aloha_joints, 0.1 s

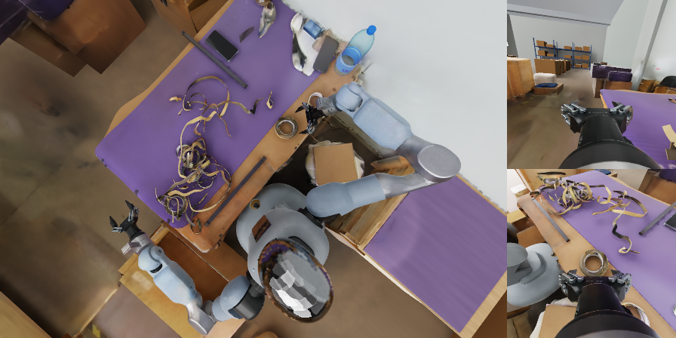R joints -7 -34 -42 109 53 -11 -59, 269 -466 715, 32 38 -87, 77 -64 0, 103. L joints 56 -42 -31 -102 -55 23 -6, 639 396 726, 97 -8 -24, -6 -99 8, 103. Camera 229 -94 1739, 5 -6 -100, -75 -66 0
[0.985, -0.733, -0.541, -1.776, -0.966, 0.408, -0.103, 1.00, -0.114, -0.588, -0.729, 1.907, 0.927, -0.189, -1.024, 1.00]

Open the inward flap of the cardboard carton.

[1.208, -0.689, -0.570, -1.783, -1.114, 0.239, -0.310, 1.00, -0.114, -0.588, -0.729, 1.907, 0.927, -0.189, -1.024, 1.00]
